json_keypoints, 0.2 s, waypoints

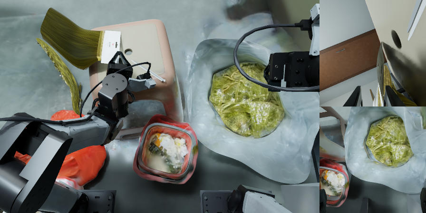R 272 -277 719, 45 -1 -89, 0 -100 1, 98. L 417 118 536, 98 7 -21, -22 31 -93, 24. Camera 57 -13 1130, 33 1 -95, 0 -100 -1
{"right": {"points": [217.5, -275.6, 826.0, 271.8, -217.8, 718.2, 272.0, -336.0, 719.8]}, "left": {"points": [300.3, 109.0, 560.5, 412.5, 124.5, 515.4, 422.1, 111.1, 555.9]}}

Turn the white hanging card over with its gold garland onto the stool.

{"right": {"points": [217.5, -275.5, 826.2, 271.9, -217.8, 718.4, 272.1, -336.0, 720.0]}, "left": {"points": [269.5, 106.9, 541.2, 381.4, 120.3, 494.3, 391.4, 111.1, 537.0]}}
